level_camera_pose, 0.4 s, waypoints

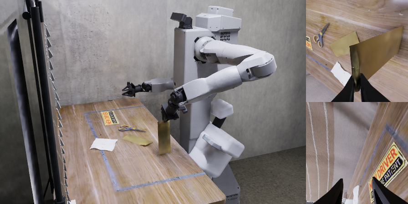R -235 733 2236, -86 6 -50, -7 97 24, 39. L 67 668 1530, -31 82 48, 37 57 -73, 9. Camera 874, 0 34 94, 100 0 0
R441683809414506450493597524039 L517667633469582548537557427009

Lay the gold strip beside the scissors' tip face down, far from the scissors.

R441683809414506450493597524040 L538687604455572553539569439000
